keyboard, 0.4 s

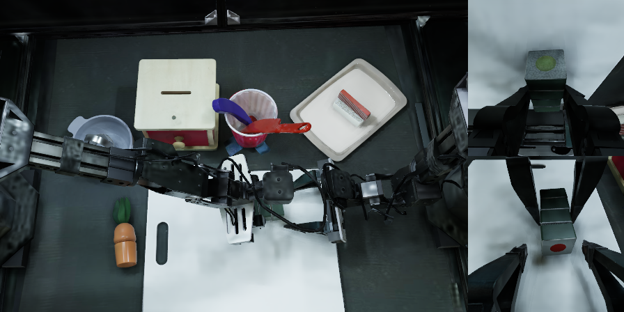R 99 831 210, -93 35 -6, -6 0 100, 56. L 47 832 208, 52 86 3, -6 0 100, 35. Camera 866, 0 94 35, 100 0 0

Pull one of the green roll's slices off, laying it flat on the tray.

R> a15 f6 w2 q2 x8 L> x10
